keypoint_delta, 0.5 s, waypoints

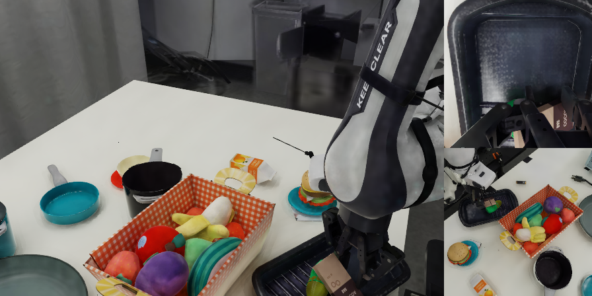R 209 526 486, 0 100 -2, 57 -2 -82, 36. Camera 556, 0 52 86, 100 0 0

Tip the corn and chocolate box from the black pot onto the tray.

R475508489498500508502501500
